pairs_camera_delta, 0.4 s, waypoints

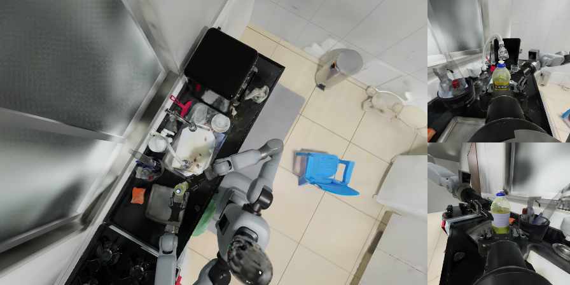R -200 288 1282, -85 47 23, -47 -88 7, 54. L -205 290 1242, 15 -90 42, 99 16 -1, 54. Camera 1572, 0 -8 -100

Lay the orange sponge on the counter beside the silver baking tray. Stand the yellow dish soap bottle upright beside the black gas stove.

R: position x=+0 y=+0 z=-1 rotation rx=+0.0 ry=-0.2 rz=-0.5 grip=+45 | L: position x=+2 y=+0 z=-1 rotation rx=+0.1 ry=+0.1 rz=+0.2 grip=-41
